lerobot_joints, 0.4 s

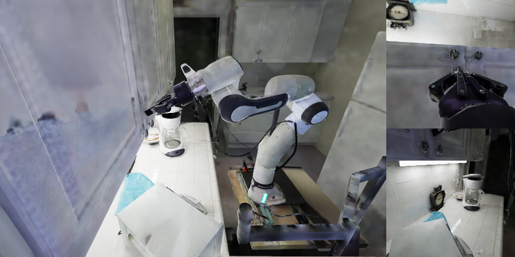R joints -25 -28 40 -113 3 153 17, 587 230 766, 89 7 -45, -8 100 0, 0. Camera 454 827 999, -3 -89 -45, -100 4 0
{"j1.pos": -25.0, "j2.pos": -28.3, "j3.pos": 40.3, "j4.pos": -113.3, "j5.pos": 3.1, "j6.pos": 153.4, "j7.pos": 16.7, "grip.pos": 0}

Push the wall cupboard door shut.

{"j1.pos": -22.4, "j2.pos": -32.2, "j3.pos": 38.2, "j4.pos": -116.6, "j5.pos": 4.3, "j6.pos": 154.3, "j7.pos": 17.0, "grip.pos": 45}
